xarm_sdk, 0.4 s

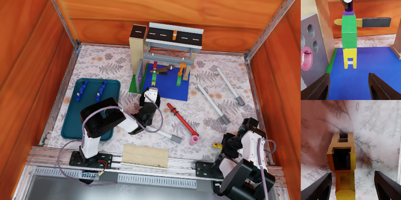R 105 -341 23, 0 14 -99, -97 24 3, 53. L 359 35 118, 99 -8 -11, -9 -100 -3, 48. Camera -135 19 940, 47 2 -88, 8 -100 2
right.set_servo_cartesian([105.2, -341.4, 22.8, 178.2, 7.6, -104.2])
right.set_gripper_position(492)
left.set_servo_cartesian([358.6, 35.5, 118.1, -165.3, -83.3, -19.7])
left.set_gripper_position(448)

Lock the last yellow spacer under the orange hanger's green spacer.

right.set_servo_cartesian([113.3, -342.5, 20.6, 180.1, 8.0, -103.6])
right.set_gripper_position(502)
left.set_servo_cartesian([358.6, 35.5, 118.1, -165.4, -83.4, -19.8])
left.set_gripper_position(454)
